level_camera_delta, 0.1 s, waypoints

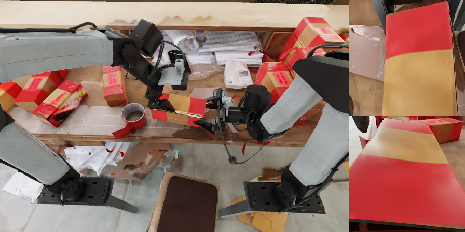R 81 477 334, -96 19 23, 23 -2 97, 78. L -5 409 355, 61 79 3, -21 19 -96, 97. Camera 553, -1 83 56, 100 1 0

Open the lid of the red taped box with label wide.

R505531489493498498459 L514518485484500502501
